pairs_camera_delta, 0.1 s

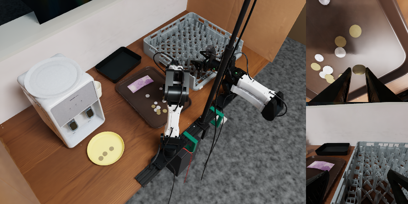R 253 -254 1371, -78 -46 44, 63 -61 48, 93. L 107 -25 1363, 1 52 85, 100 -2 0, 23. Camera 1134, 1 -60 -80

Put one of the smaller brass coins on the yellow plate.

R: position x=+0 y=+0 z=+0 rotation rx=+0.1 ry=-0.1 rz=+0.0 | L: position x=-4 y=+3 z=-3 rotation rx=+0.1 ry=-0.1 rz=+0.1 grip=-4
